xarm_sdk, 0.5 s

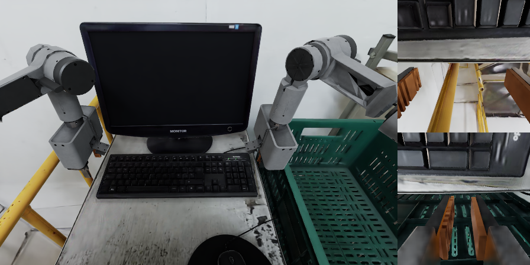R 641 -172 67, 11 0 -99, 99 3 11, 13. L 636 303 63, 1 10 -99, -100 -1 -1, 64. Base. Camera 296 0 482, 75 1 -66, 0 -100 -1
right.set_servo_cartesian([640.8, -172.5, 67.1, 173.8, 0.2, 91.4])
right.set_gripper_position(157)
left.set_servo_cartesian([635.5, 303.1, 63.1, -179.5, 6.0, -89.1])
left.set_gripper_position(804)
base.move(0.0, 0.0, 0.0)

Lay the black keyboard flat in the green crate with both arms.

right.set_servo_cartesian([643.1, -173.2, 30.3, 173.8, 0.2, 91.4])
right.set_gripper_position(148)
left.set_servo_cartesian([637.8, 303.7, 26.1, -179.5, 6.0, -89.2])
left.set_gripper_position(780)
base.move(-0.2, 0.0, 0.0)
